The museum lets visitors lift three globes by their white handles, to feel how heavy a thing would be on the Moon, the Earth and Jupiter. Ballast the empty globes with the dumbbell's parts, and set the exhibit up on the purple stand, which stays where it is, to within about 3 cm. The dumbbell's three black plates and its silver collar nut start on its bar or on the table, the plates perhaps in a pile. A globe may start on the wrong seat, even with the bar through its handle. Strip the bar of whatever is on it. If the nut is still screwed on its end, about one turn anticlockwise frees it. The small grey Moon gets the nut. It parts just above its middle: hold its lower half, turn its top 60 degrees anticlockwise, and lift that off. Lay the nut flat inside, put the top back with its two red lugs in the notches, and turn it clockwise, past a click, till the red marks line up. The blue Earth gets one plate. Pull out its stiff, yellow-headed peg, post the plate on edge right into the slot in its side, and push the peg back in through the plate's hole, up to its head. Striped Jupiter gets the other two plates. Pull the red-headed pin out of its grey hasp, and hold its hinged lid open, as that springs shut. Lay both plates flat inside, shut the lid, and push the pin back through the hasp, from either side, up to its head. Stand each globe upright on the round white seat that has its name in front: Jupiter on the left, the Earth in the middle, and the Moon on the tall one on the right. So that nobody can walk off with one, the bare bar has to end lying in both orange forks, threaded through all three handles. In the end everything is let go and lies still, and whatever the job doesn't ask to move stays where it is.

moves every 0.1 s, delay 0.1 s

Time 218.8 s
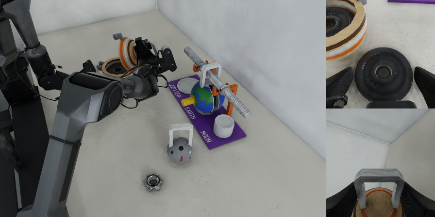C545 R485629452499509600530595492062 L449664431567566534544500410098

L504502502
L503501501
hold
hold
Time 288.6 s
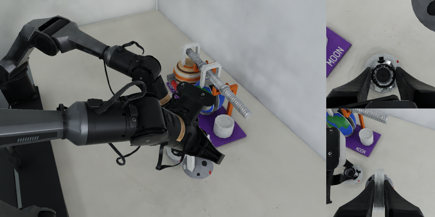C545 R517616342545578543573496432014 L509651366537589473446497416039

L499503498
L499506497
L499506498
L499508498
L500509498500501499490
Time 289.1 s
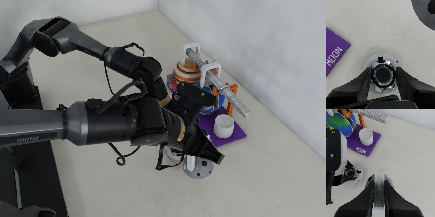C545 R518616342545578543573496432014 L509652366536589474445497416039

L500508498
L501509498
L500510498
L500508498
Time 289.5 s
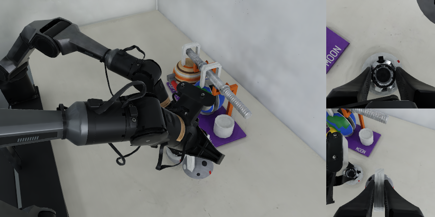C545 R517616342545578543573496432014 L509654366537589474446498416039

L500506498
L499505498
L499504498
L499503498
